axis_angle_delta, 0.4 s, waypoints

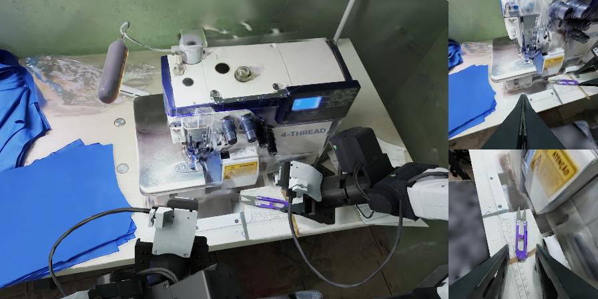R 243 -216 43, 28 58 -76, 95 -30 11, 42. L 193 5 138, 86 -20 -47, -23 -97 -1, 0. Camera -16 11 709, 50 -15 -85, -17 -98 8

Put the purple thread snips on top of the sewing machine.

right position: 0.5 1.2 -1.7; rotation: -0.48 0.74 -0.48 1.3
left position: 0.0 0.0 0.0
